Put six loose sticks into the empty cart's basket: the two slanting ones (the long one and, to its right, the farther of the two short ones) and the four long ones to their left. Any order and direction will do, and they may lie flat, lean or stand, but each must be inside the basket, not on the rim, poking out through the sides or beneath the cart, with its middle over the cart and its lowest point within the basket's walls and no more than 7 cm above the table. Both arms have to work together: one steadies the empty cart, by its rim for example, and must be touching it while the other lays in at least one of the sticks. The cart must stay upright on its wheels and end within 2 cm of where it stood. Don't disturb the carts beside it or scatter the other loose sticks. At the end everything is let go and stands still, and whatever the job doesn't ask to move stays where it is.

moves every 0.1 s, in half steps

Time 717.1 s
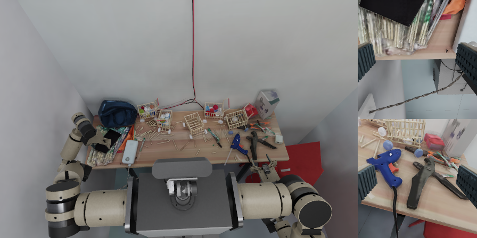C559 R605788366492537593595473518077e611749228 L385786376502600499600498503076e361750337

R492498506502498502500e502504504
R471496519506494506500e505518514
R444490536509488512500e511536529
R418482550513482519500e516550545
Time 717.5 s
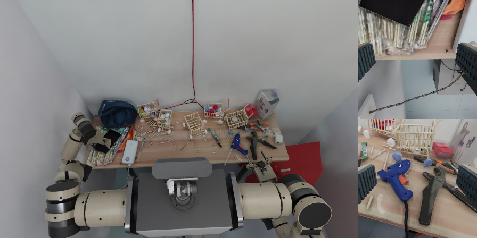C559 R598787370486532594595478522077e612753231 L385786376502600499600498503076e361750337

R393474559517478523500e521562561
R377468565519472525500e525568577
R365466562519466523500e528570595
R359462558517462521500e529566607
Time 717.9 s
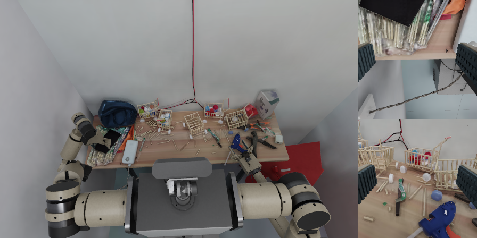C559 R568780385458513590590492543077e617769251 L385786376502600499600498503076e361750337

R358464552513458519500e537558624
R364472544511456515500e534548634
R376482539508456506500e530534637
R394494537504460500500e530520639
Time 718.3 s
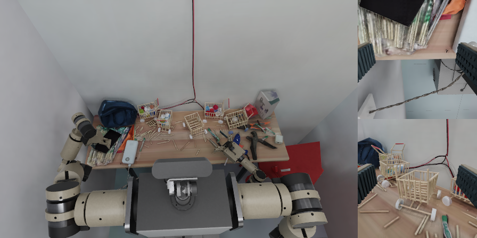C559 R540775394431503572572497570077e624778279 L385786376502600499600498503076e361750337

R416506540500464494500e528504637
R438512541496468490500e526490631
R462518548495474486500e527478621
R482522553495480484500e523470609
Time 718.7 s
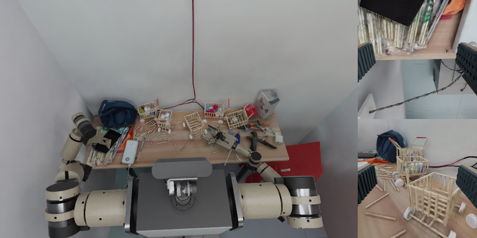C559 R528778403417511554554495584077e630775306 L385786376502600499600498503076e361750337

R498520554495488484500e522466593
R510518552493492486500e519466577
R516514547493496486500e513468561
R516508537494498490500e510476542
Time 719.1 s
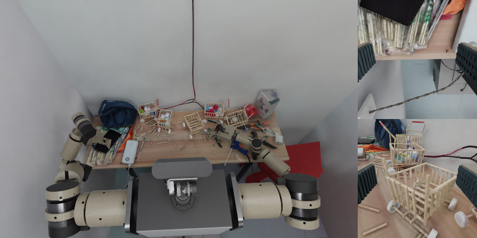C559 R529782413415522549549494587077e633769321 L385786376502600499600498503076e361750337

R511502523498498494500e507484524
R504502510e504494510
hold
hold
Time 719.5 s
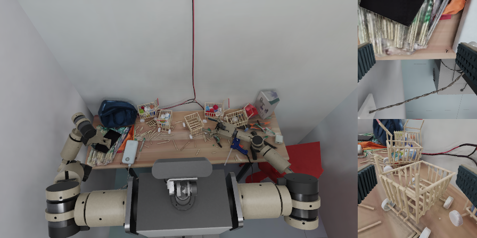C559 R530782415416524548548494588077e634767324 L385786376502600499600498503076e361750337

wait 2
L506502502500502500500e502500502
L522508509500510496500e510502504
L543516518500520492500e518502509
L565524525498528490500e527502513
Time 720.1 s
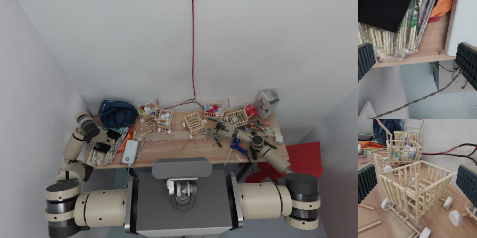C559 R530782415416524548548493588077e634767324 L392789379506600498600494492076e364751339

L581530530501534488500e537502518
L595534534503540486500e543504518
L607536535503546486500e549500522
L617538535507550488500e553498522
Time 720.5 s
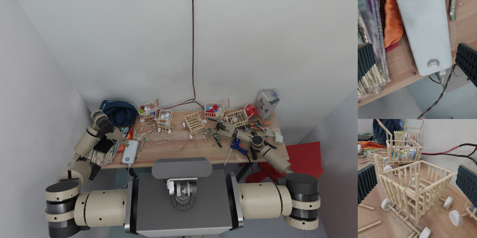C559 R530782415416524548548493588077e634767324 L414796387515599497591485461076e373751343

L619538533509552488500e555498520
L621538529511554488500e559496519
L619536527514554491500e559494517
L615534525516554493500e559492517
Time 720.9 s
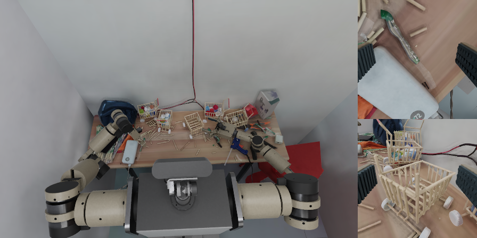C559 R530782415416524548548493588077e634767324 L440805393522598499565484426076e386750347

L607532523516552493500e557490515
L597528520518548495500e554490510
L585522516518542497500e548488508
L573518513516538499500e542488508
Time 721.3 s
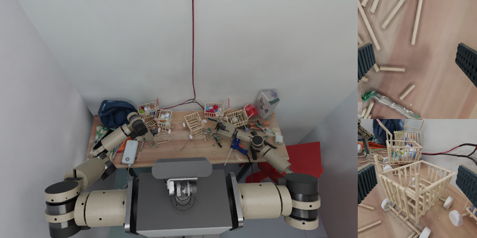C559 R530782415416524548548493588077e634767324 L460810398526596503535494407076e396748349

L560512511514532499500e536488506
L542508508510522498500e526492503
L522506505506512500500e516494503
L508502502e508496500
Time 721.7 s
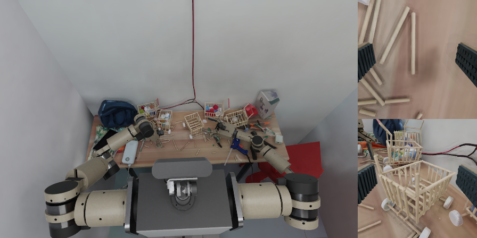C559 R530782415416524548548493588077e634767324 L467812399527596506522500402076e401747350

hold
hold
hold
hold
R500502500500500500474 L504502500500500502460
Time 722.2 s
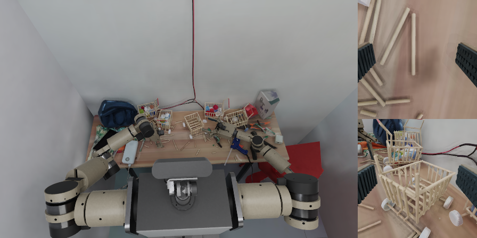C559 R530782415416524548548493588074e634767324 L468812399527596506521500402072e401746350

R500504500500500500474 L506504500500500502460
R500504500500500500480 L506504502498502500460
R500506500 L504504502498502502469
R500504500 L504502500500500502484e518508493
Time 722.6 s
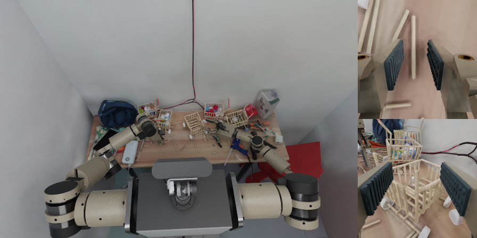C559 R530783415416524548548493587050e633768324 L468813400525597505521500402022e404746350

R500502500500500500475 L504502500500500500493e517514489
R500504500500500500475 L504506498
R500504500500500500483 L502506500
R500504500 L502504500
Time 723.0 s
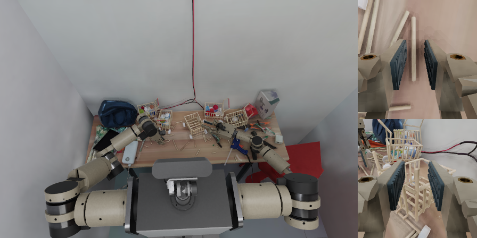C559 R530784415416524548548493587025e633768323 L469814400526597505521500402018e406747349

R498504500 L502504500
R498504500 L502504500
L502504500
R500504502500500500480
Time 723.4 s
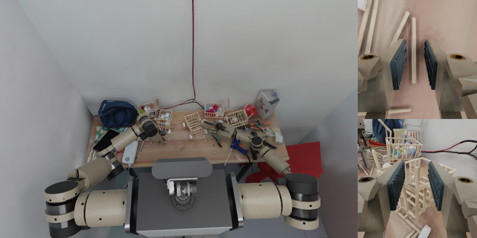C559 R530785415416524548548493587021e633768323 L469815400526596505521500402018e406747349

R500504502500500500480 L500504500
R500504500500500500489
R500506500 L500502498
R500506500 L500502498
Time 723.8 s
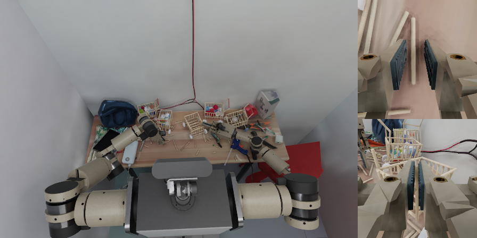C559 R530785416416524548548493587003e632769323 L469815400526596505520500402018e406747349

R500504500
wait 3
L500502500
hold
L500502500
hold
hold
L500502500
hold
L500502500
hold
L500502500
L500504500
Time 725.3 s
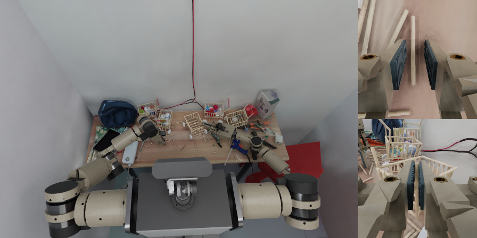C559 R530785416416524548548493587003e632769323 L469816400526597505521500402018e406747348

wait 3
L500502500
hold
hold
L500502500
hold
L500502500
hold
L500502500
L500500500
hold
L500498500
hold
L500502500500500500495
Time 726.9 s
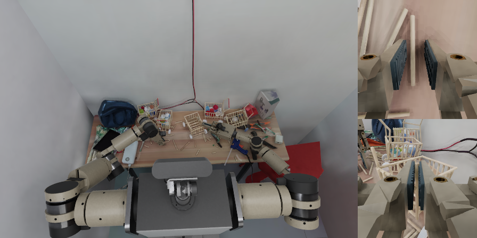C559 R530785416416524548548493587003e632769323 L469817400526597505520500402018e406748348

L500502500500500502495
L500502500500500502494
L500500500500500500495
L500500500500500500495
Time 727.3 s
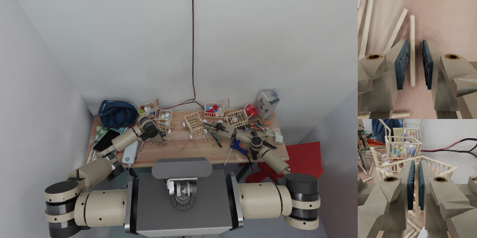C559 R530785416416524548548493587003e632769323 L469817400525597505520500402013e407747348

hold
hold
hold
L500500500500500500495
L500500500500500500495
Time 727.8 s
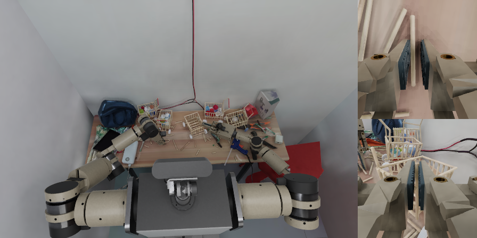C559 R530785416416524548548493587003e632769323 L469817399525597505520500402008e407747348

L500502502500500500495
L498502502500500500495
L498500500500498500495
hold
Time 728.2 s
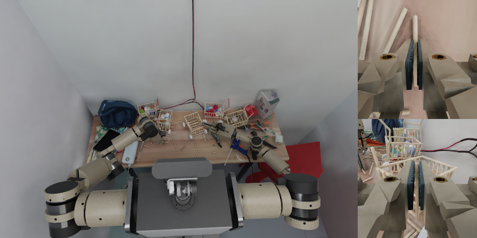C559 R530785416416524548548493587003e632769323 L469816399525597505520500402003e407747348

L500500500500500500504
hold
hold
hold
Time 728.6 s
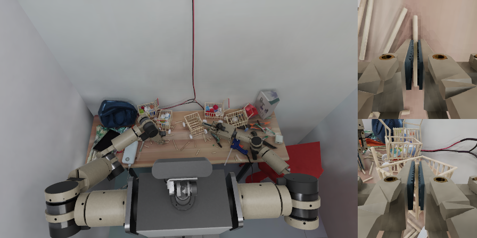C559 R530786416416524548548493587003e632769323 L469816399525597505520500402004e407747349

L506500500500508500496
L512500501500514500500
L512500501500514500500
L510500500500514500500
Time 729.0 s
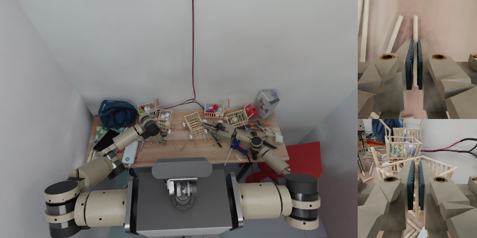C559 R530786416416524548548493587003e632769323 L471817399525597502512499401003e408745349

L510498500500514500500
L510498498500514500507
L508498498502510500500
L506500500502510502500
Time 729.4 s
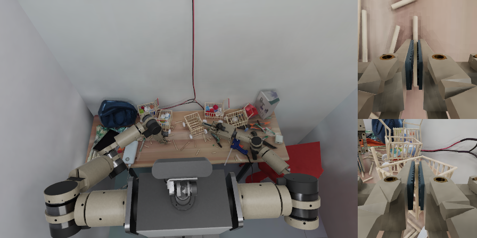C559 R530786416416524548548493587003e632769323 L473816399525597500501500400003e411742350

L506500500500510502500
L506498500500510500500
L506500500500510500500
L506500498500508500500
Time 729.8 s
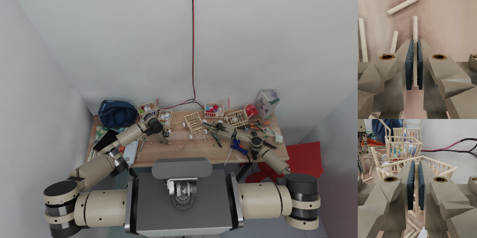C559 R530786416416524548548493587003e632769323 L474817399524597499494500400003e413740351

L504498498
L502500500500502500514
L500500500500500500506
hold
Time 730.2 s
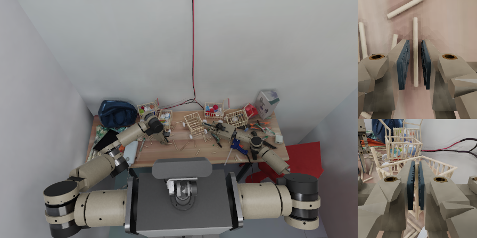C559 R530786416416524548548493587003e632769323 L474816399525597498493500400011e413740351

hold
hold
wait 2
L502500500
L504500500
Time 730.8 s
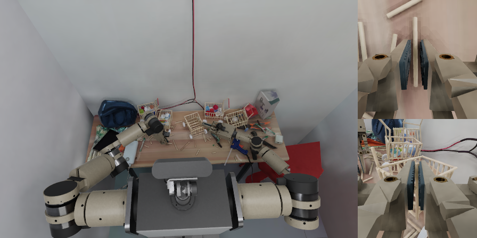C559 R530786416416524548548493587003e632769323 L475816399525597498493500400009e414740351

L506500500
L506500500
L506500500
L504500500
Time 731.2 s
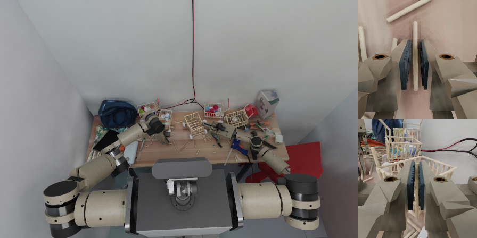C559 R530786416416524548548493587003e632769323 L476817399525597498493500400009e415739351

L504500500
L504500500
L504500500
L504502500
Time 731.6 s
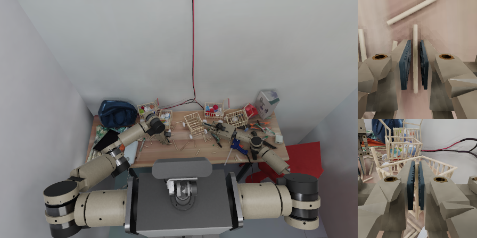C559 R530786416416524548548493587003e632769323 L476817399524597498493500400009e415739351

hold
hold
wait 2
L500500500500502500495
L500500500500502500495
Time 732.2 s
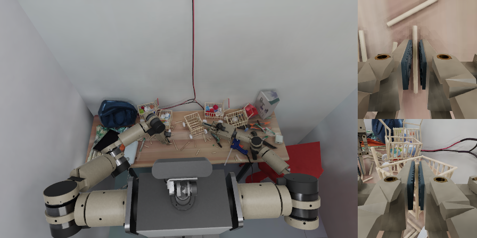C559 R530786416416524548548493587003e632769323 L477816399524597498493500400007e415739351

L500498500500500500495
hold
hold
hold
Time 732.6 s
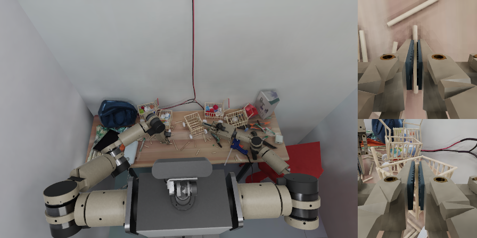C559 R530786416416524548548493587003e632769323 L476816399524597498493500400003e414739351

L500498500499500484507
L498496500497500468500
L494498500498500464500
L494500500498500464500
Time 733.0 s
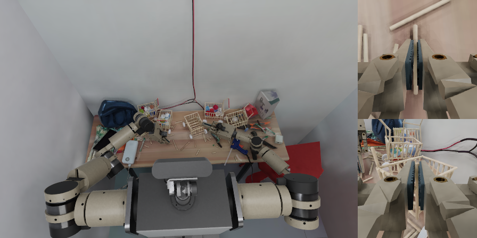C559 R530786416416524548548493587003e632769323 L477815399546589497492500400003e404747349

L494500500496500464500
L492500500496500466500
L494500502498498466500
L494500502498498464500
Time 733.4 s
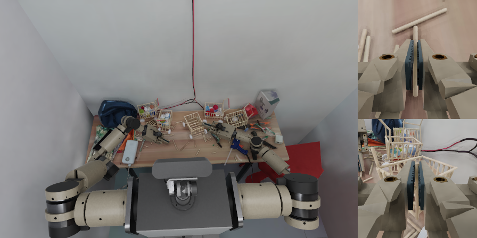C559 R530786416416524548548493587003e632769323 L476815399568573495492500400003e395753345

L496494500499500480500
L498488500
L500472494
L501460488
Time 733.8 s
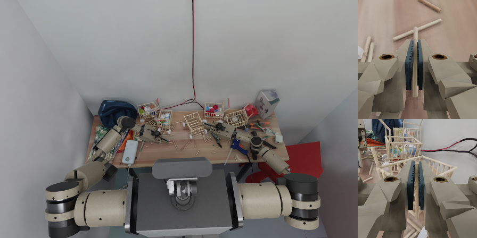C559 R530786416416524548548493587003e632769323 L475811398572569495492500400003e393755344

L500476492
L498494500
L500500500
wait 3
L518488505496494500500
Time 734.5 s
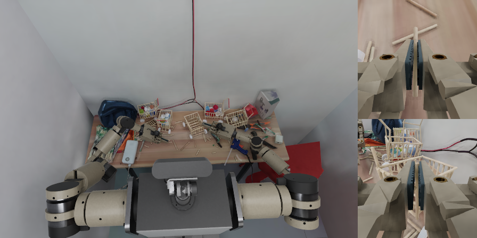C559 R530786416416524548548493587003e632769323 L476808397572569495493499400003e392755343

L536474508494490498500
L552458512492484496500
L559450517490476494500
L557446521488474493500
